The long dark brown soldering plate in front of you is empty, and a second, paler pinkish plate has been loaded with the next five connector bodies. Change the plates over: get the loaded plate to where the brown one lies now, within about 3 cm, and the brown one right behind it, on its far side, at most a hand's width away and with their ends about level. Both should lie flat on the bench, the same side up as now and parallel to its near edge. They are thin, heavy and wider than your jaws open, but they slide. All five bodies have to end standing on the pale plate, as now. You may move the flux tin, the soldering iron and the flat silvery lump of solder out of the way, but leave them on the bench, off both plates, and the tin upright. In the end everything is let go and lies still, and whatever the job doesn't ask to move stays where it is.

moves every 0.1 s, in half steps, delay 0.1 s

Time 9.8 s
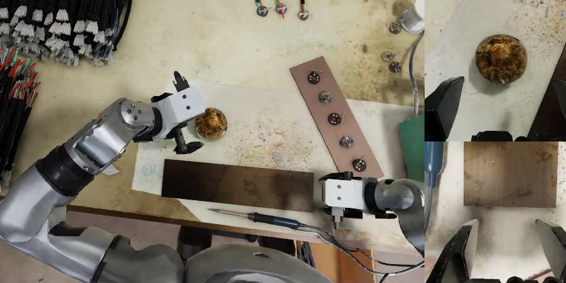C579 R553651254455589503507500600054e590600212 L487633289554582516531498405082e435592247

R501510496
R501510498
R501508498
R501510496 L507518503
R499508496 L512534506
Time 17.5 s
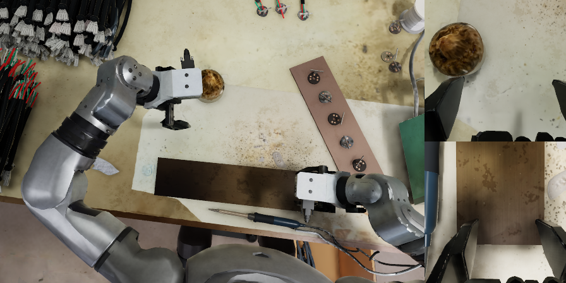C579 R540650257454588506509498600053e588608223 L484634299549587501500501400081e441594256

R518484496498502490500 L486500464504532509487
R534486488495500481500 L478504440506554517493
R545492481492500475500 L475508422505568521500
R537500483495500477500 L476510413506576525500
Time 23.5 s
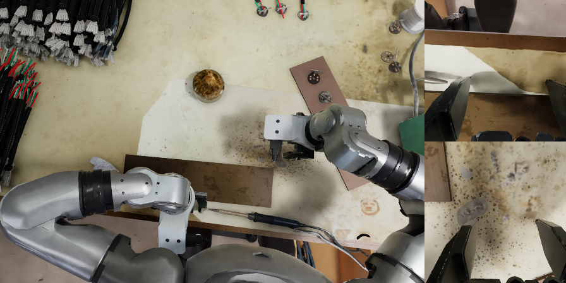C579 R535649281476597501510501599053e574599252 L480651247499599486400500509069e436592249

R500504516
R497504513
R496508509
R496510507
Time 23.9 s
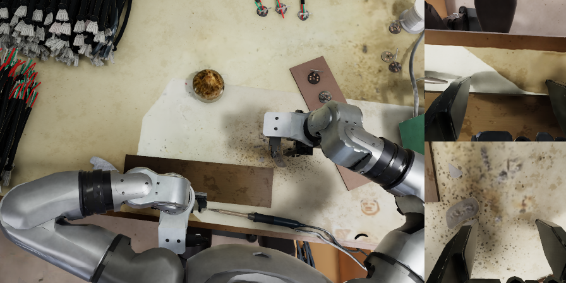C579 R535650283477597502510501599053e573600253 L480651247499599486400500509069e436592249

R497510505
R497510505
R497508503
R498508500
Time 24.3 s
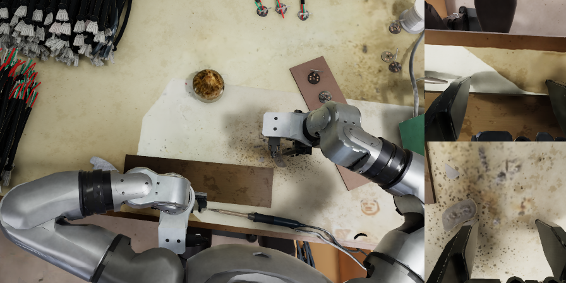C579 R535651284476597502509500600053e573600253 L480651247499599486400500509069e436592249

R498508500
R498508500
R498508500
R498508499
R498508499
R498508500
R498508500
R498508499
R498508499
R498508500
R498508500
R498508500 L501500506504500501500
R498508500 L503500514508500500500
R498508499 L504500524512500499500
R498508499 L505500530516498498500
R498508500 L505500538520496497500
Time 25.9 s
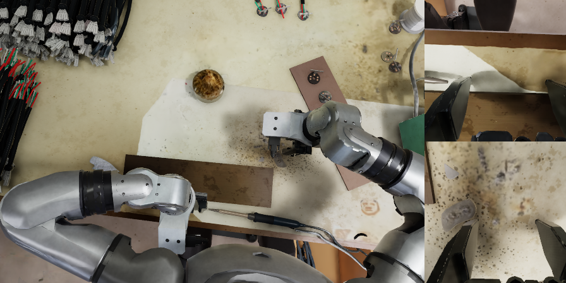C579 R535651284476597502509500600053e573600253 L480651247499599488401500511068e436592249

R498508500 L503500540520496499500
R498508500 L504500542520496499500
R498508499 L503500547520496499500
R498508499 L504500551520496499500
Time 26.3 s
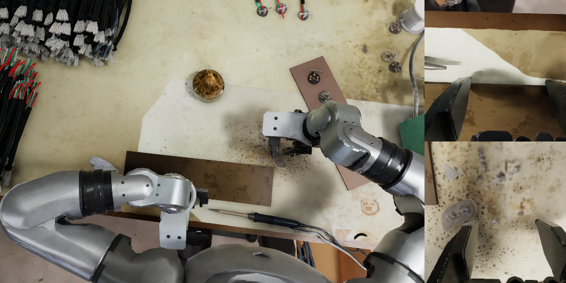C579 R535651284476597502509500600053e573600253 L481651252500600496401501512068e436592249

R498508499 L500500500500500500500
R498508500 L500500500
R498508500 L499500486
R498508500 L499500486
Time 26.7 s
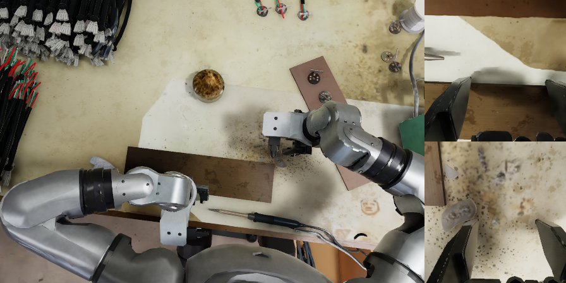C579 R535651284476597502509500600053e573600253 L481651253500600499401501512068e437592249

R498508499 L500500490
R498508499 L501500494
R498508499 L501500494
R498508500 L501500496
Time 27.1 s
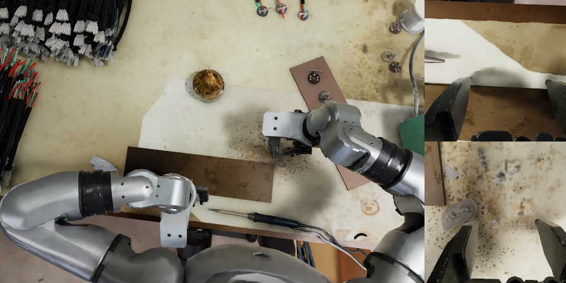C579 R535651284476597502509500600053e573600253 L481651252500600499401501511068e436592249

R498508500 L502498501502500500500
R498508500 L504496507506500501500
R498508499 L503496514508500500500
R498508499 L505496519508498500500
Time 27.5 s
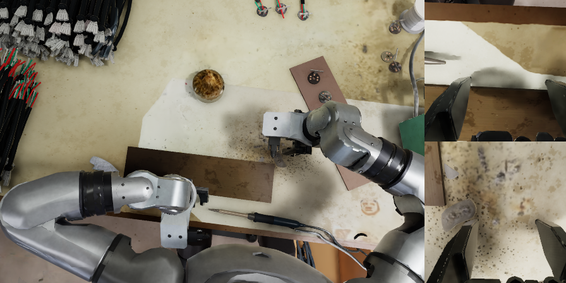C579 R535651284476597502509500600053e573600253 L481651252500600499401500511068e436592249

R498508500 L504496526508498498500
R498508500 L505496530508498498500
R498508500 L504496534508498498500
R498508500 L505496538508496500500
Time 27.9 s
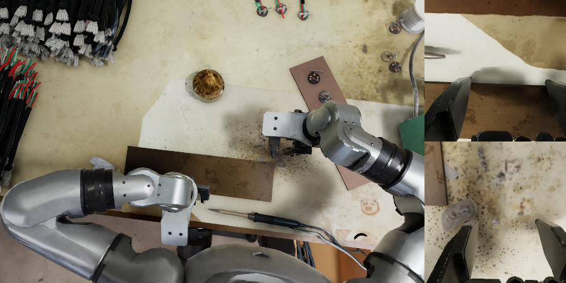C579 R535651284476597502509500600053e573600253 L481651254500600500401500512068e437592250

R498508499 L505496538508496500500
R498508500 L505496538510494500500
R498508500 L503496540510494500500
R498508499 L502496543510494500500
